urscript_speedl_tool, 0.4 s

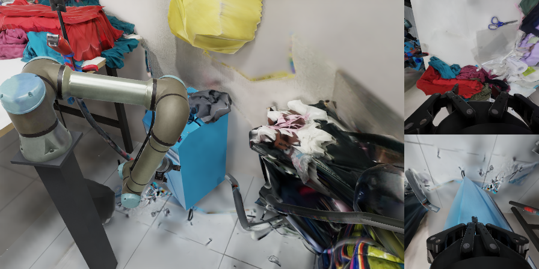R -159 1107 1043, 18 78 60, -96 0 29, 0. L -1043 227 1158, 9 88 48, -99 1 16, 87. Camera 652, 0 65 76, 100 1 0

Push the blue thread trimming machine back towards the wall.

speedl(in_tool([-0.004, -0.009, -0.005, 0.00, 0.00, 0.00]), a=5) # right
rq_move(255) # right
speedl(in_tool([0.000, 0.000, 0.000, 0.00, 0.00, 0.00]), a=5) # left
rq_move(1) # left
